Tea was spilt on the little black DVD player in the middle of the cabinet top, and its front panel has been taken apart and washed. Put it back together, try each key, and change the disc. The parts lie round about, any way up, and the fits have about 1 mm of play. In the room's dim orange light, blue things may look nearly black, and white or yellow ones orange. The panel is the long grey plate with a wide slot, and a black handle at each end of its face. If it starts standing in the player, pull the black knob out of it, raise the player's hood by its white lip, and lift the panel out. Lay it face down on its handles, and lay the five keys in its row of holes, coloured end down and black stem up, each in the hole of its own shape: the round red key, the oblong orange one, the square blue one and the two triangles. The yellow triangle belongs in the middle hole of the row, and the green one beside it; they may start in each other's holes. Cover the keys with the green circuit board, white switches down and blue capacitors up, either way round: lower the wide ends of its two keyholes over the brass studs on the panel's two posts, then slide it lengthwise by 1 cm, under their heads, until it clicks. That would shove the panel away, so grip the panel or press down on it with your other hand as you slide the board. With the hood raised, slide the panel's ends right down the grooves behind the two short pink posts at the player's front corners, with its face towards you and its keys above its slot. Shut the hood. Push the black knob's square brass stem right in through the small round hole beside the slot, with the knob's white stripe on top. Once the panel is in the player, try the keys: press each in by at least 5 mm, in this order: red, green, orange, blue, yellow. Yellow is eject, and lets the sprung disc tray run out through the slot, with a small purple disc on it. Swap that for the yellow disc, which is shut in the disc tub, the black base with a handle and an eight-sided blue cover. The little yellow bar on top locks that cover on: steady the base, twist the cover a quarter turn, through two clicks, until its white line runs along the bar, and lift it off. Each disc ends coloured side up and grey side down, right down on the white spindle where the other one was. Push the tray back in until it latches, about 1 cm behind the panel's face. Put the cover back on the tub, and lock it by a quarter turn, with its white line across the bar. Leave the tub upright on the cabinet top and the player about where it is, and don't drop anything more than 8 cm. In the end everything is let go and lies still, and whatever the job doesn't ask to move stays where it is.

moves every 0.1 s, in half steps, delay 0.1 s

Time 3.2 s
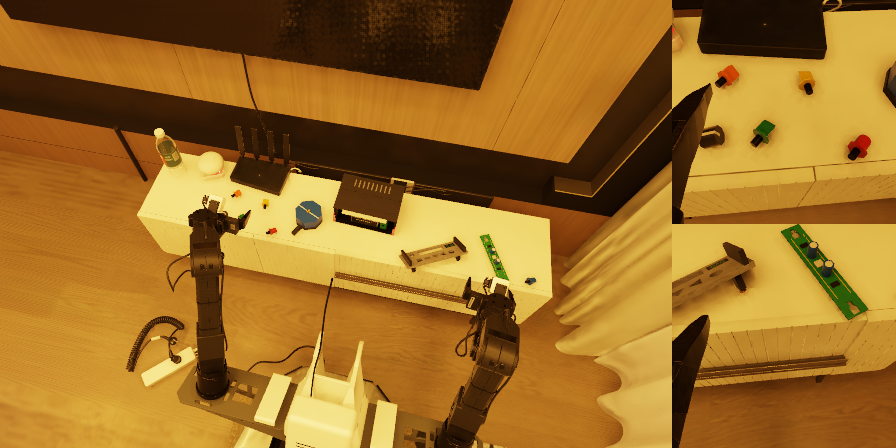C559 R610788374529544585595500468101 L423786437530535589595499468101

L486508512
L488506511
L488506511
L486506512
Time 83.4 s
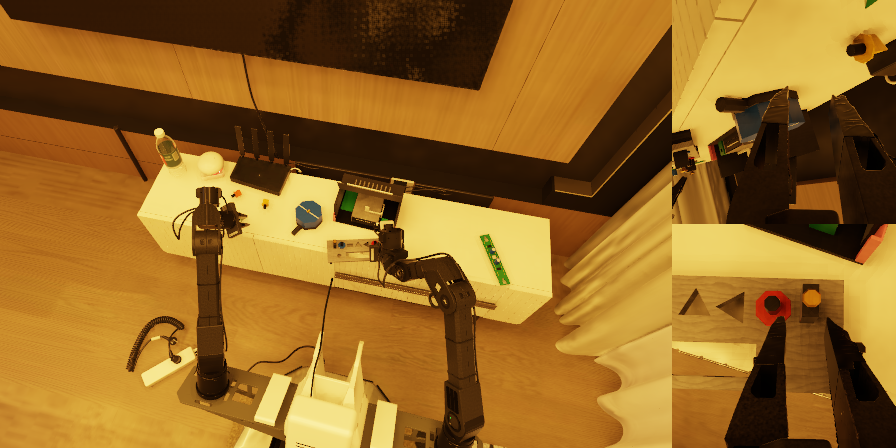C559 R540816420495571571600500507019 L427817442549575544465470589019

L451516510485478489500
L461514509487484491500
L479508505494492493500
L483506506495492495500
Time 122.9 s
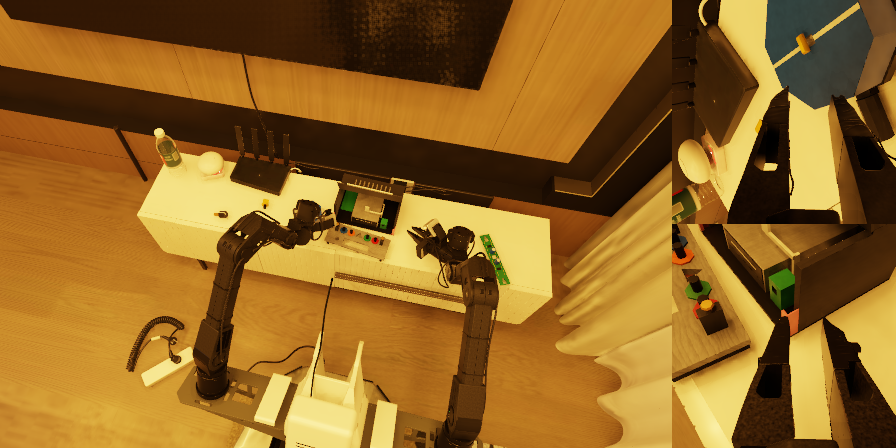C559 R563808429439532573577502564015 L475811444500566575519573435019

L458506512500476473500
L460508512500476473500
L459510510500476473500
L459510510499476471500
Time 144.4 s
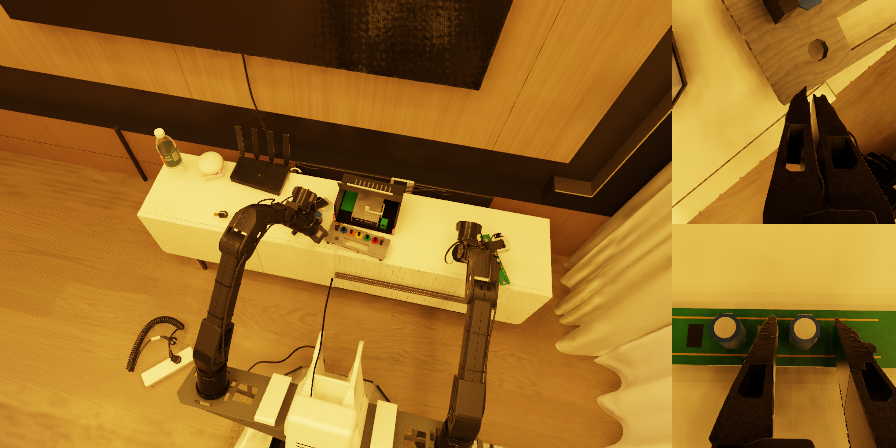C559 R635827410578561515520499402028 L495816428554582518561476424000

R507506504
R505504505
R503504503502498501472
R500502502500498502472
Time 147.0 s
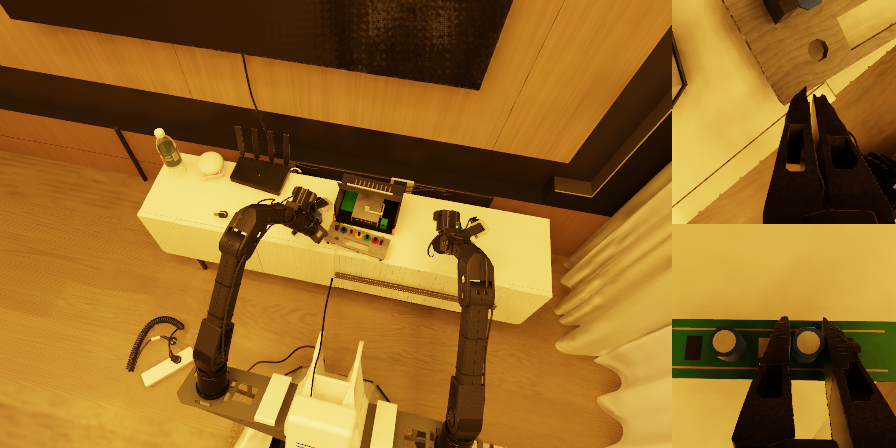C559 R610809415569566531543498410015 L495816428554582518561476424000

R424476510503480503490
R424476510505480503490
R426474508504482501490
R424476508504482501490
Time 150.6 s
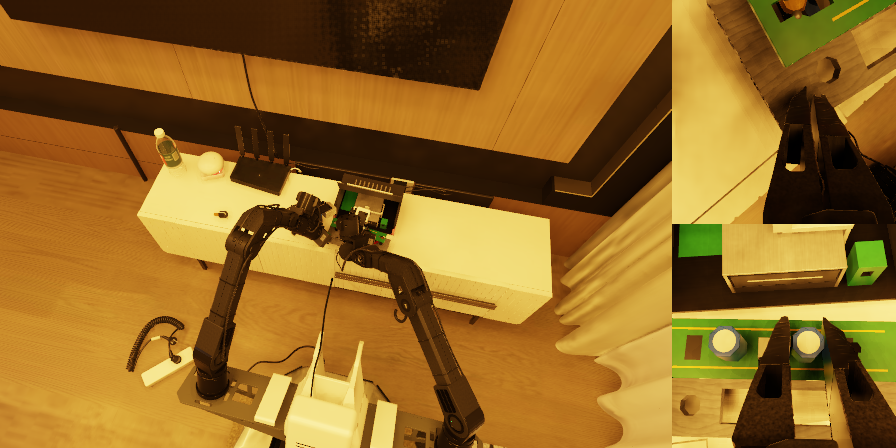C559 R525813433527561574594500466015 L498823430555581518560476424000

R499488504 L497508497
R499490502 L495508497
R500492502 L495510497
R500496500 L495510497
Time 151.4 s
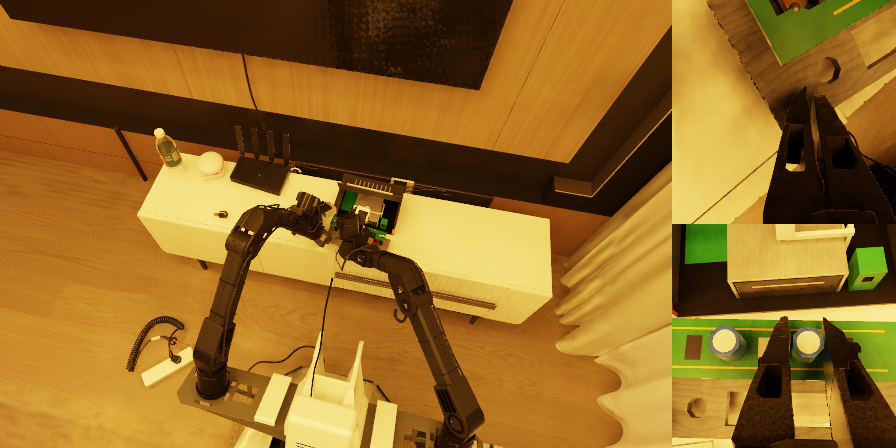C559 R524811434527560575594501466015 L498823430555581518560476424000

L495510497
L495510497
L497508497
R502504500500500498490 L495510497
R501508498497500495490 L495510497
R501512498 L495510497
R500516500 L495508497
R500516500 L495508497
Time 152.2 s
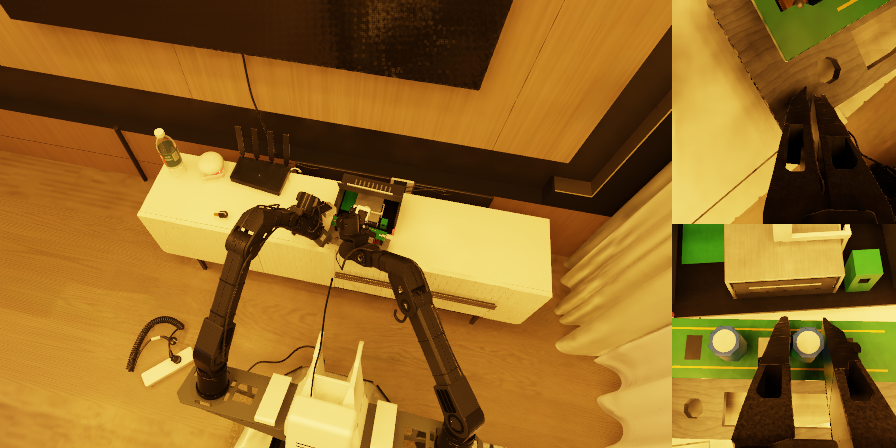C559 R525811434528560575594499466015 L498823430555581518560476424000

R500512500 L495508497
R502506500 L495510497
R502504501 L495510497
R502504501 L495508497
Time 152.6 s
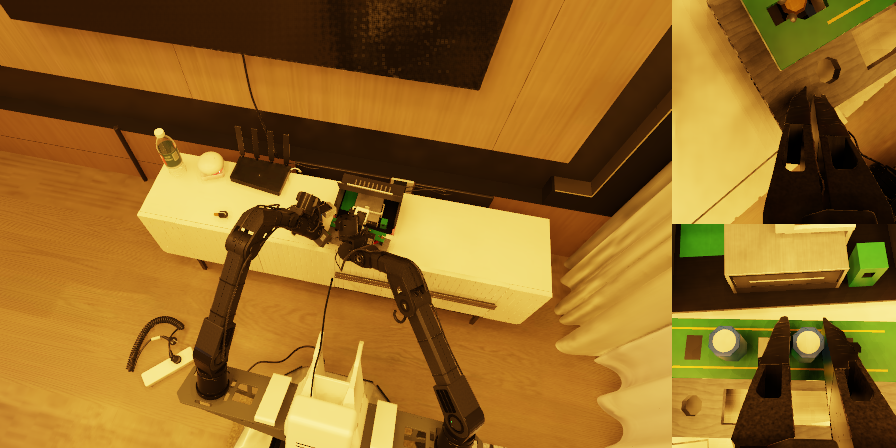C559 R524813434528561575594499466015 L498823430555581518560476424000

R502506500 L495508497
R502504500 L495510497
L497510497
L495508497
L495508497
L495508497
L495508497
L495508497
R500502500 L495508497
R500506500500502502490 L495510497
R500508500 L495510497
R500508500 L497508497
R502506501 L495510497
R503504503 L495508497
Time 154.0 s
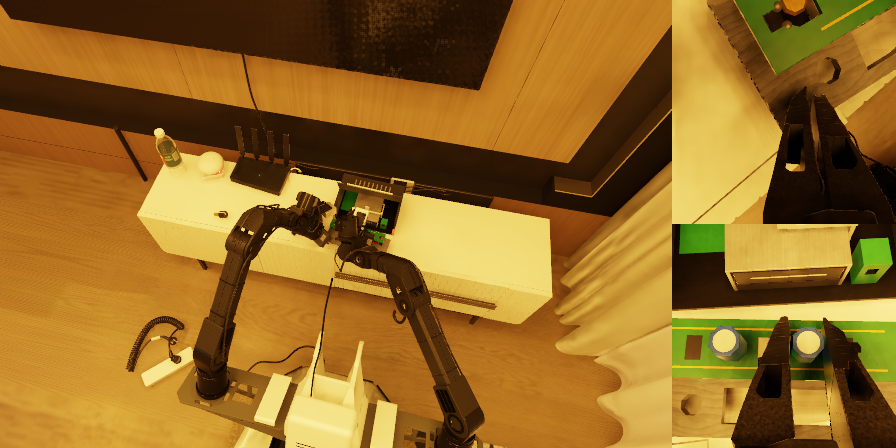C559 R524814433528561574594499466015 L498823430555581518560476424000

R503504505 L495510497
R503508503 L495510497
R502510501 L495510497
R500512500 L497508497
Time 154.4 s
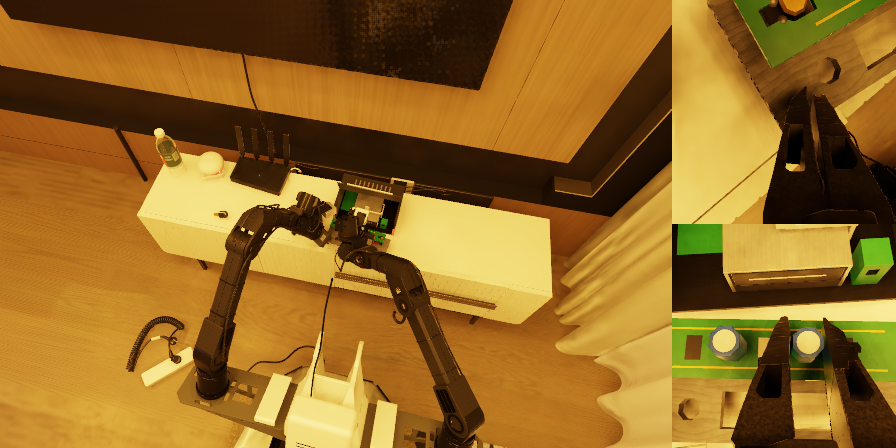C559 R524815434528561574594499466015 L498823430555581518560476424000

R500508500 L497510497
R502506500 L495510497
L495508497
L497508497
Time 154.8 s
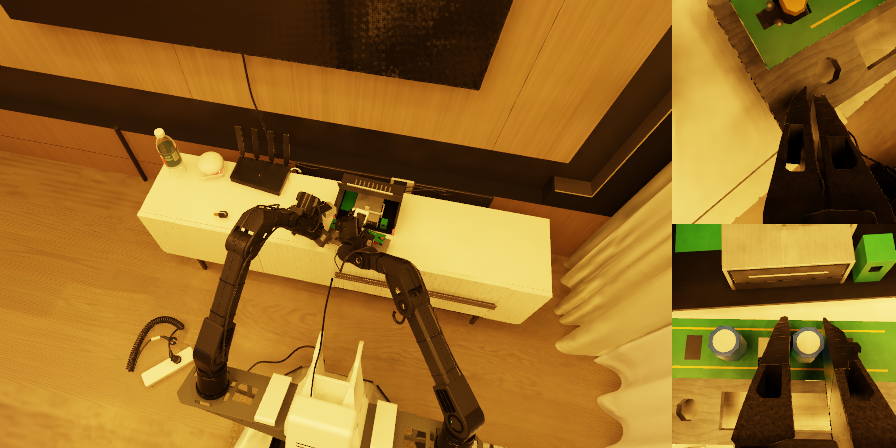C559 R524816434528560575594499466015 L498823430555581518560476424000

L495510497
L495510497
L495508497
L495510497
L495510497
L495510497
L495508497
L497508497
L495508497
R500498502500500500514 L495510497
L495508497
R502496501 L495508497
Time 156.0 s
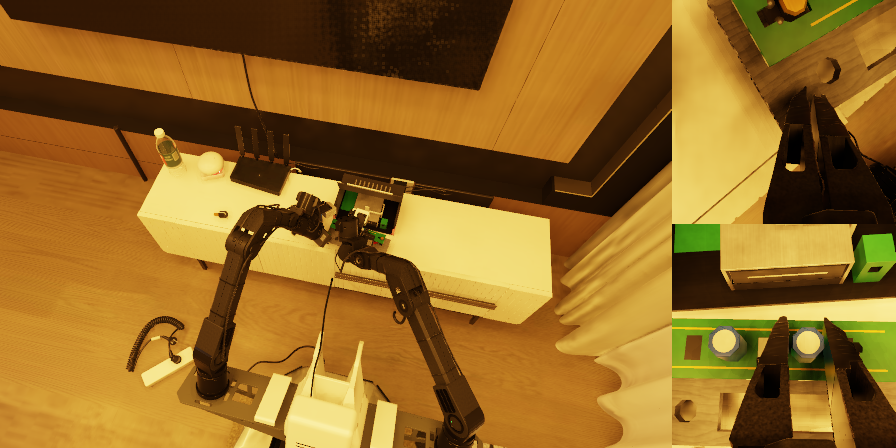C559 R524816434528560575594499465021 L498823430555581518560476424000

R502496500502500500491 L495510497
R504496499502500500490 L495510497
R505500497500500500494 L495508497
R506498499 L495508497
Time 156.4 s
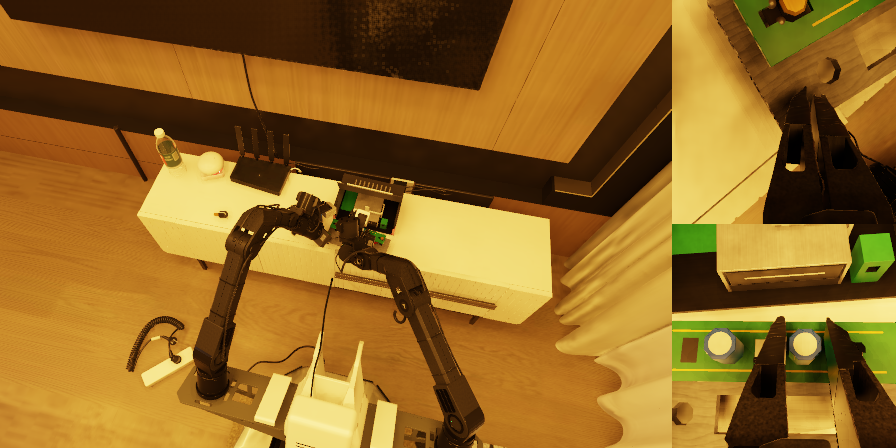C559 R525816434528560575594500465018 L498823430555581518560476424000

R508496500 L495510497
R510496500 L495510497
R510498500 L495508497
R512498499 L495510497
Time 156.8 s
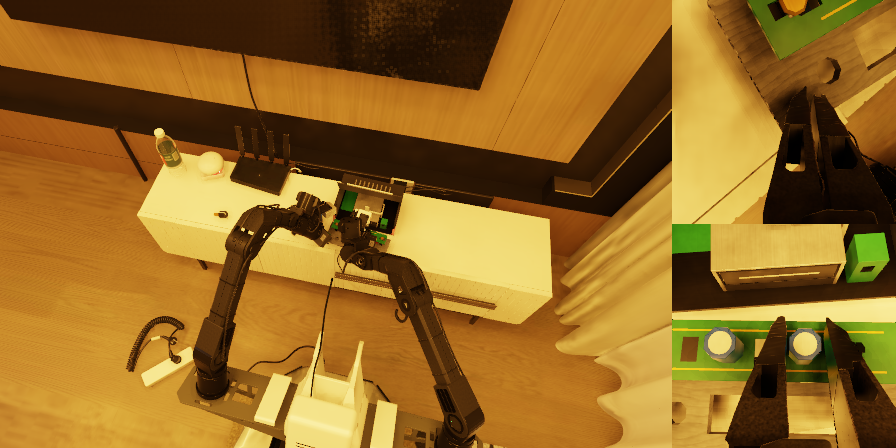C559 R526816434527560575594500465018 L498823430555581518560476424000

R515496501 L495510497
R518496500 L495508497
R518498500 L495510497
R512498499 L495510497
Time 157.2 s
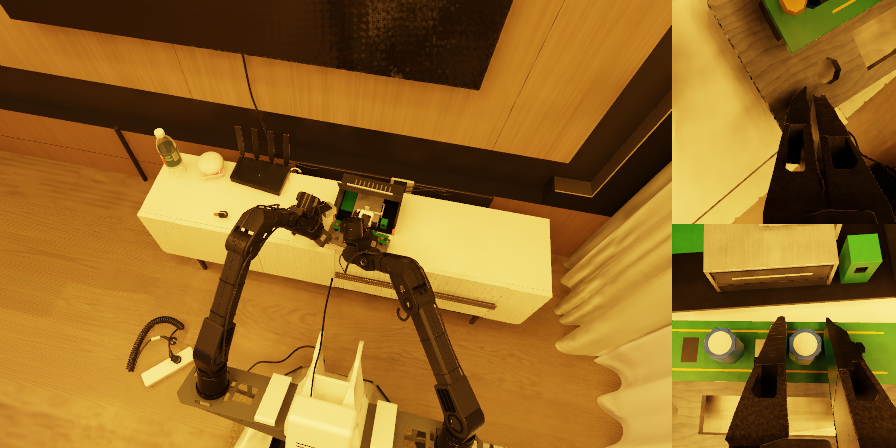C559 R528816433527560575594501466018 L498823430555581518560476424000

R508498500 L495508497
R509496502 L495508497
R509498502 L495508497
R509498502 L495508497
R508498500 L495508497
R508498500 L495508497
R509498502 L495508497
R507498502 L495508497
R507498502 L495508497
R506500501 L495508497
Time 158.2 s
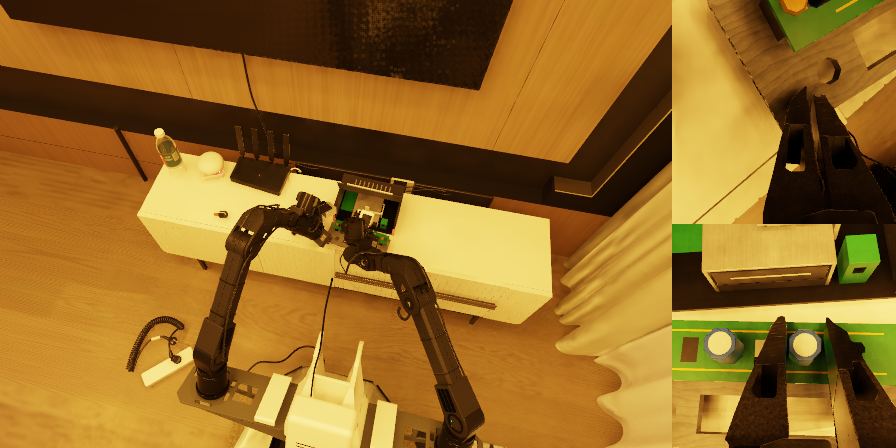C559 R528816433527560575594500466018 L498823430556581518560476424000

R506500501 L495508497
R505498503 L495508497
R504498501 L495508497
L495508497
L495508495
L493508496
L493508496
L493508496
R496500499 L493508496
R491498496 L493508496
R491500496500500500481 L497496495
R491500496500498500481 L500484492
R489502497498498500486 L492474494
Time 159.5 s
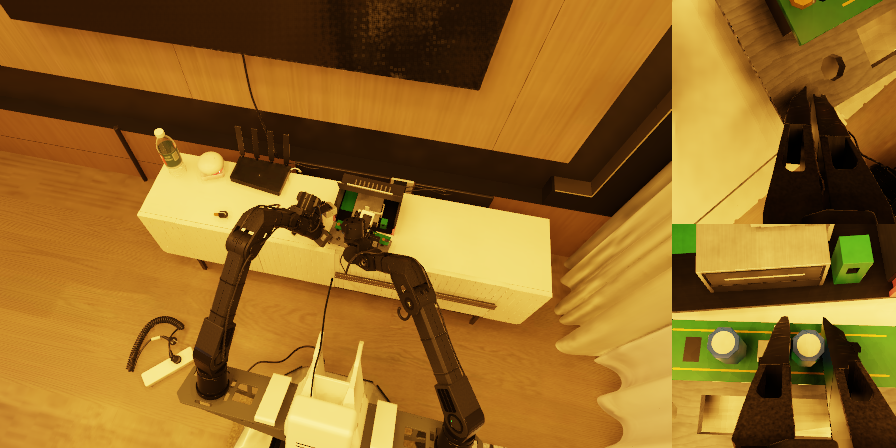C559 R529816433528560575594499465015 L498823430555582518561476424000

R489500497498498500486 L489462497
R485472497500496502486 L472448496
R476442495501494506490 L463430499506498492500
R480430493507492519490 L475424492501490479500
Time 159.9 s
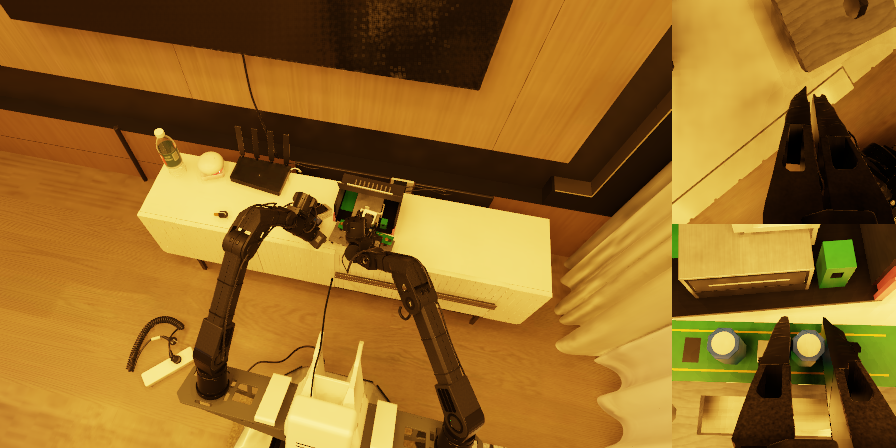C559 R531815433531561573593496463015 L492822426551585514562475426000

R477426491515488536490 L494430485496486468500
R480434486514486542490 L510442483494486465522
R486444483512488540490 L515450486492486467522
R488452484512488540490 L520454489493488469516
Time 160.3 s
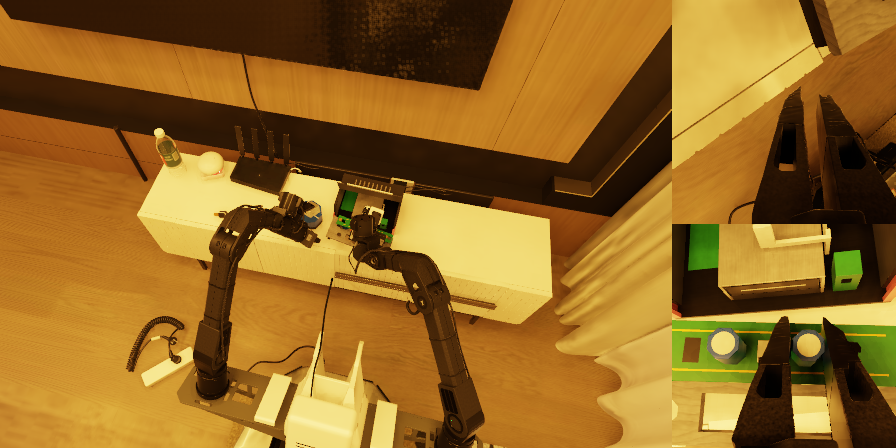C559 R530806430515561577594515469015 L489815422562577513565459435012

R490454486512488542490 L522454489493490469500
R490458484510488541490 L522452489491490469500
R490460484508488541490 L522452489491490469500
R488460484508488541490 L522454489491492469500
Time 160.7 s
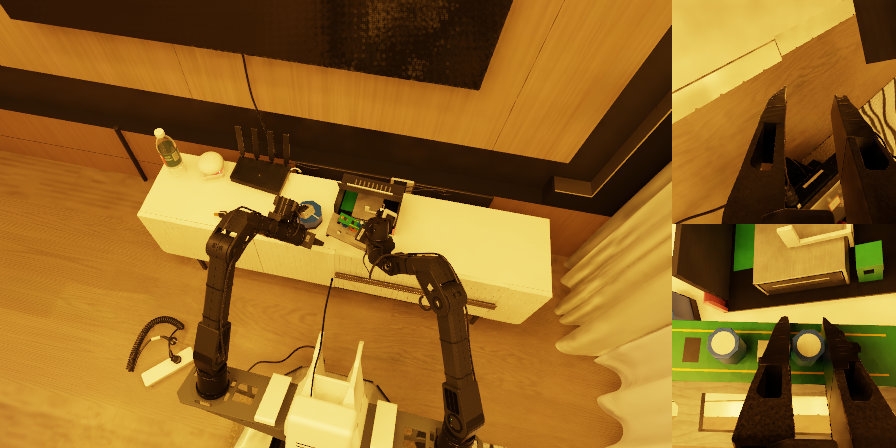C559 R530802428495559581588540476015 L491812418573568511562442448021

R490460484506488542490 L524454488489492470500
R490462484506486542490 L524456488489494470500
R490462484504486540490 L524456488489496470500
R490464484504486540490 L524458488487496470500
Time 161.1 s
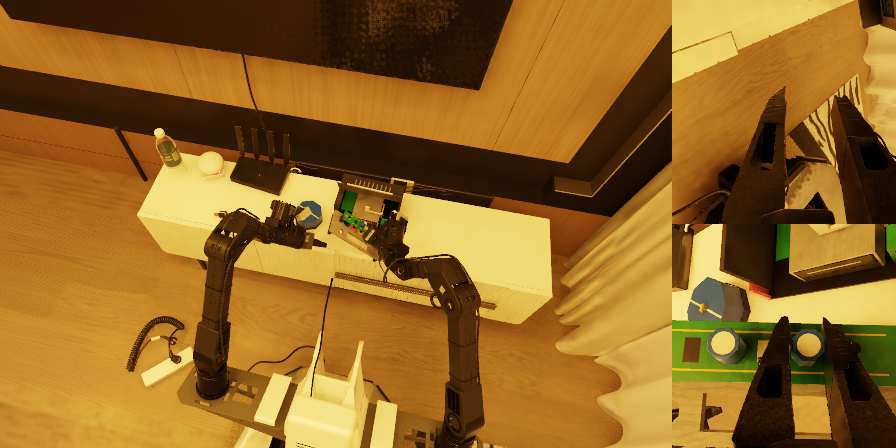C559 R531798425475554580576562481015 L494809414582556508554426461021

R488464484502486541490 L523458486485496471500
R489466482499486539490 L525458484485498471500
R489466482499484539490 L528458481485502471500
R490464484499484539490 L528458481485504471500
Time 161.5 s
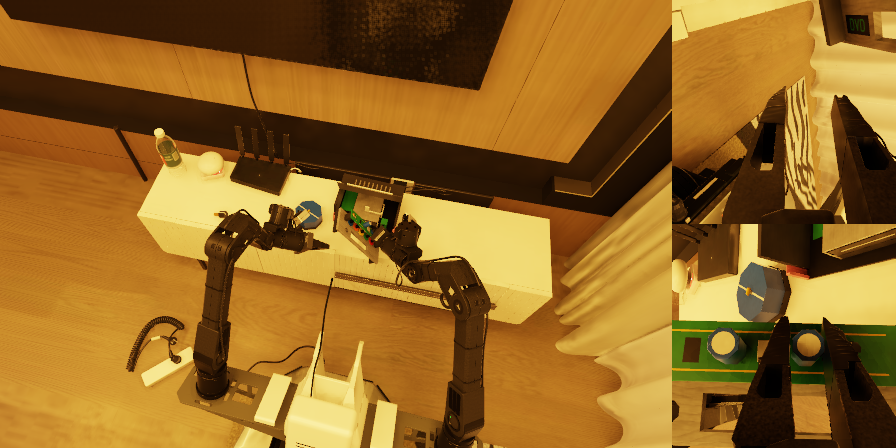C559 R531794422457547577559579485015 L496806411590543503543413477021

R490466484499484537490 L524458482483502473500
R489468482497482538490 L522458482483502473500
R489468482495482538490 L524456482483504473500
R491470481494482536490 L526458481484508475500
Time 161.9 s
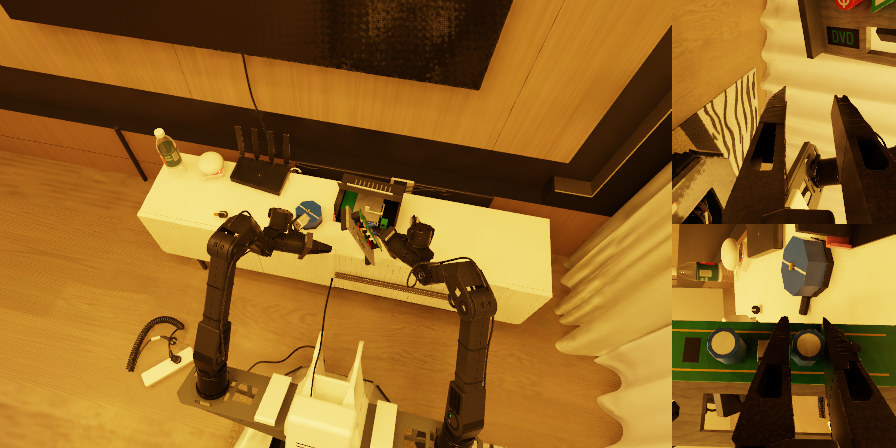C559 R531790419440537571539591485015 L499803408595530499530405494021

R491470481494480536490 L526458479484508475500
R491472480492480535490 L524458480482508476500
R491474481490480533490 L525458477482510476500
R489474482490478533490 L528458479484510475500
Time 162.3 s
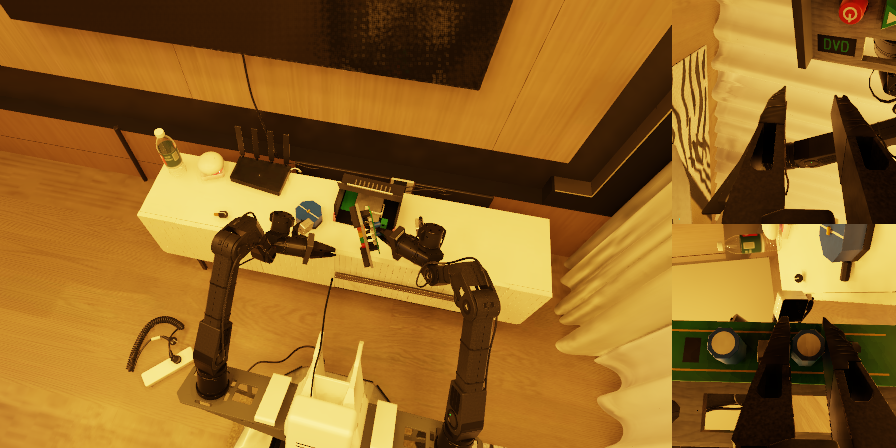C559 R532787416426526562518596481015 L502800404598517492518402512021

R490472484493478532490 L530460478486510477500
R489480490497484521490 L523466484494510483500
R487486491497486515490 L522468489501508487500
R485486489497486513490 L523466492503506489500
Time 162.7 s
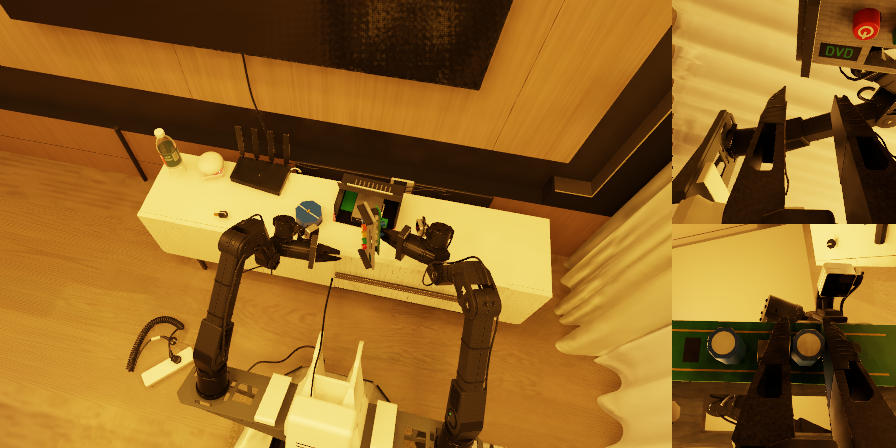C559 R533783414417517554504597476015 L506799401599507487510404525021

R485486489499488513490 L524464490503506489500
R486486491499488513490 L523466492502506489500
R483488490497488513490 L521466495503504489500
R483488490497488511490 L521466495505504488500
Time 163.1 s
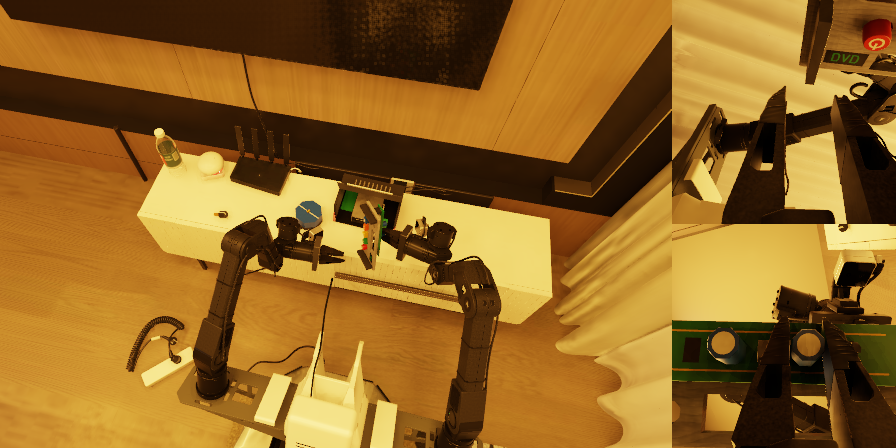C559 R533782413414513550499596473015 L509799399599504485508405529021

R485488489498488511490 L519466495505506488500
R486488491500490508490 L514466497506504490500
R484492494501492506490 L510466500508504492500
R482492494503492503490 L508466498508504492500
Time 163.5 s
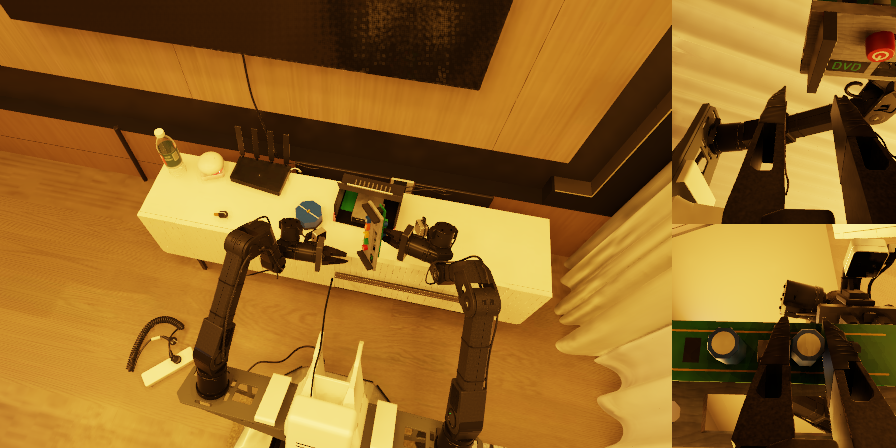C559 R534782412413511548496596471015 L511798399599503485507405530021

R482490494503492503490 L508466498508504492500
R482490492501494504490 L506468499508504492500
R488494495 L506468499508504492500
R490496494 L504474501507502494500
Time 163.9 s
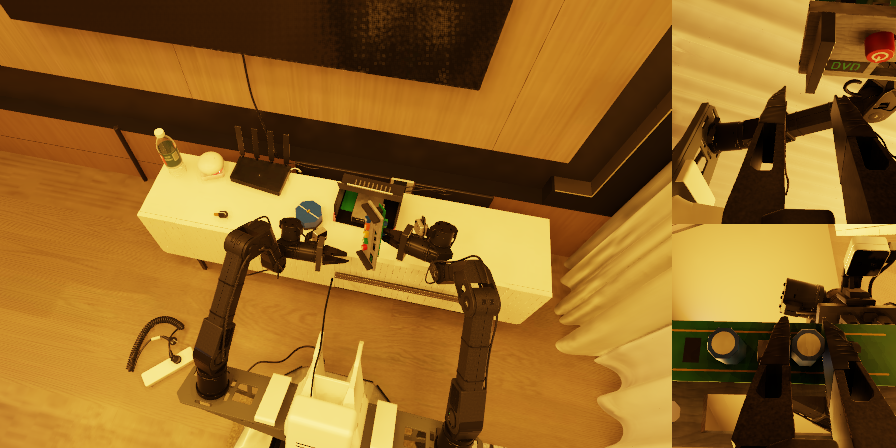C559 R533781412412510547496596472015 L511797398599502484506405530021

R493498496 L504484499505500497500
R495498497 L502492500
hold
hold
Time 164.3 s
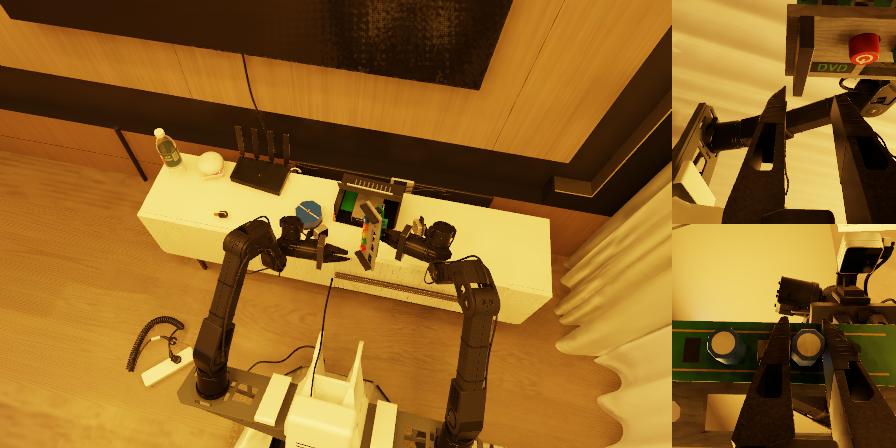C559 R532781412412509546496596472015 L512795398599500483505404527021

hold
L510502498500502498500
L519502495
L526504496499504496500
L528506495
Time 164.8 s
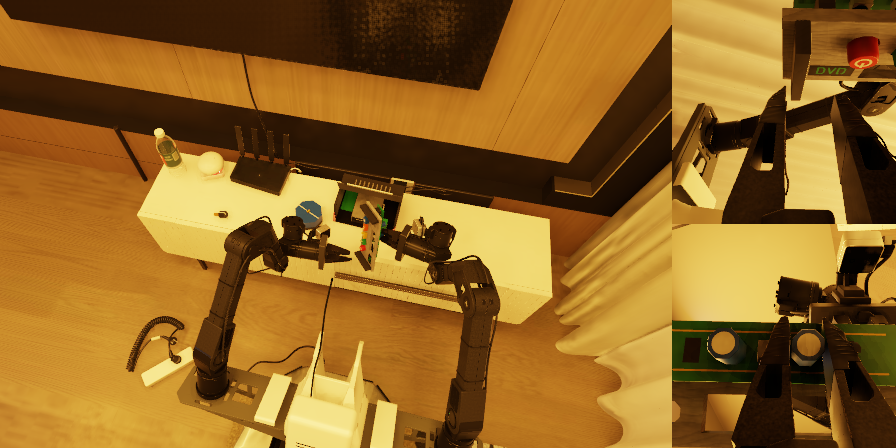C559 R532781412411510546496596472015 L514794398598499482504404526022

L526504496
L523502494
L519500495
L517502496
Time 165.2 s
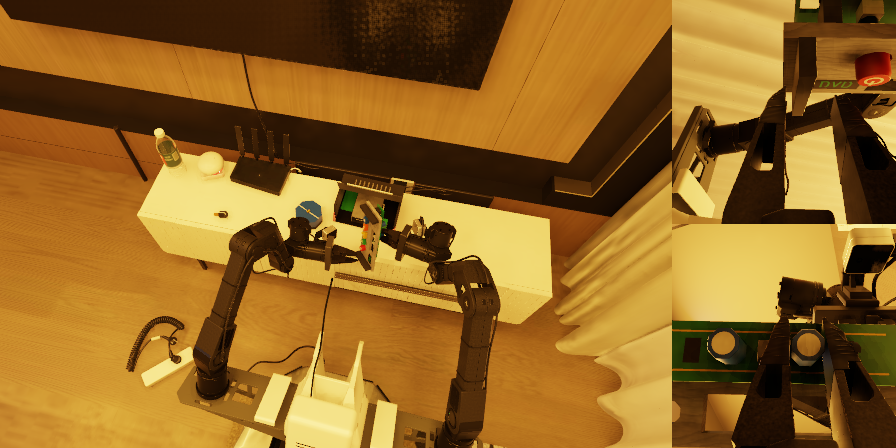C559 R532781412411509546496596472015 L518794397598498482503404526022

L517502496
L517502496
L512504497
L508504498
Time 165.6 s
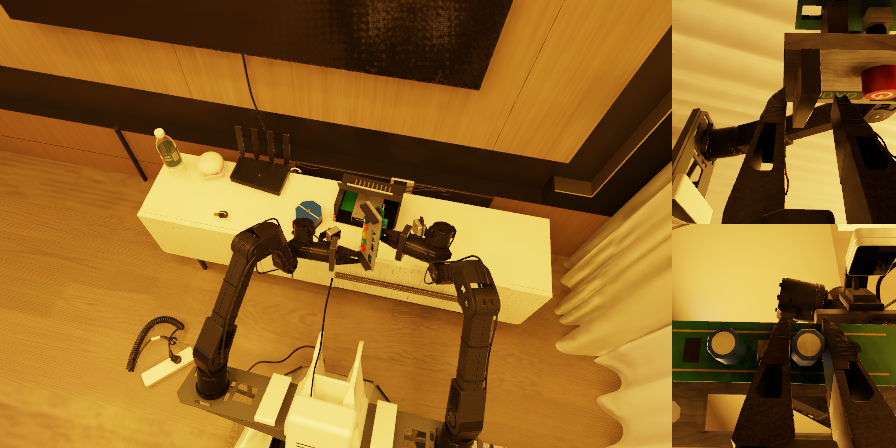C559 R532781412411509546496596472015 L521794397598497481503404527022

L508502500
L506502499498500500478
L504502499498500500478
L500504500500500500490
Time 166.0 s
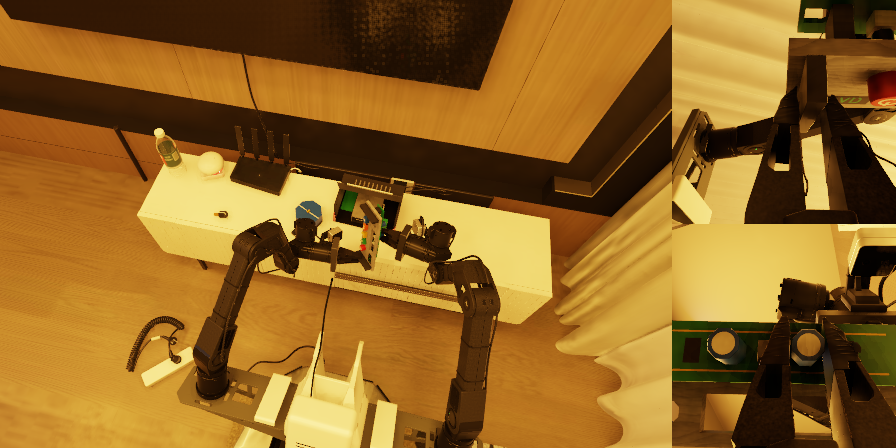C559 R532781412412509546496596472015 L522795396598498481503404527009

L500502500500500500493
L500502500500500500493
L500502500498500500493
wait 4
R500500500500498500514
R500500500500498500511
R500500502500500500509
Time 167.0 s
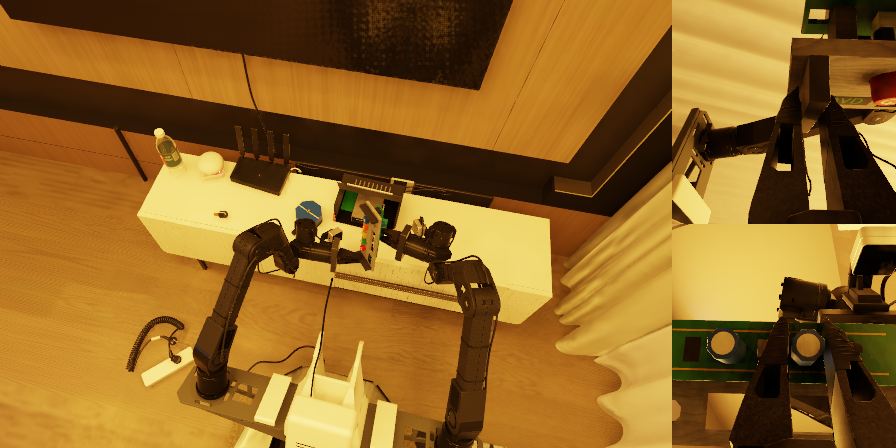C559 R532781411411510545496596472020 L522795396598497481503404527008

hold
hold
hold
R520500489
R540498478
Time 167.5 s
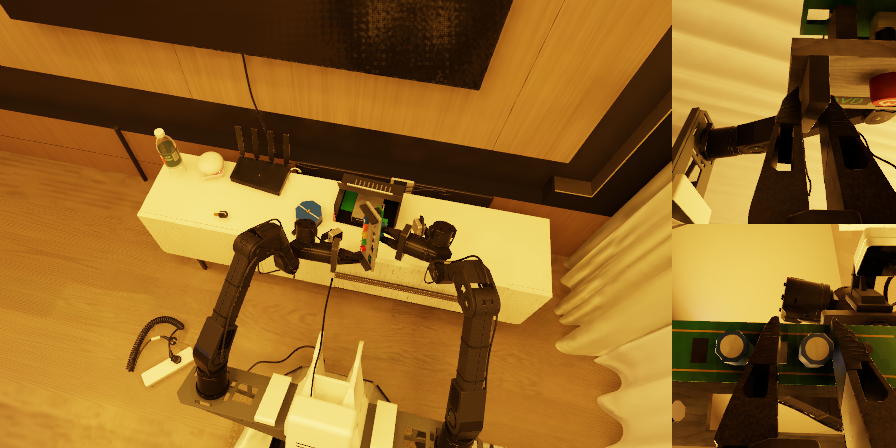C559 R532780412411509545496596472025 L522795396598498481503404528008

R552498469503506495500 L492502516514488505493
R557500474507514488500 L484502528525480510493
R536508477509520479500 L480498529530478513493
R517512484512524472500 L482498527528478514493
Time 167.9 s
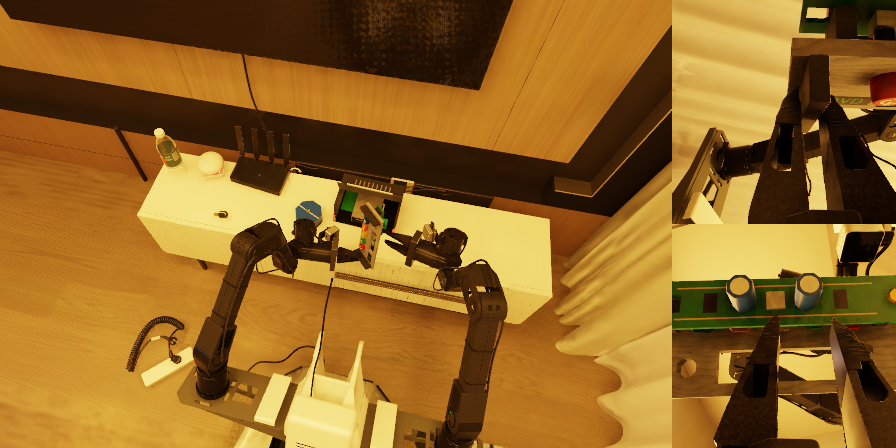C559 R540781407414512549499597476025 L521797399599505490507402518008

R503512485511524471481 L486498520528482514493
R494512485511522471481 L490498517528484514493
R491514488513518470490 L488498517528482516493
R491516490515514470500 L486498520529482518493
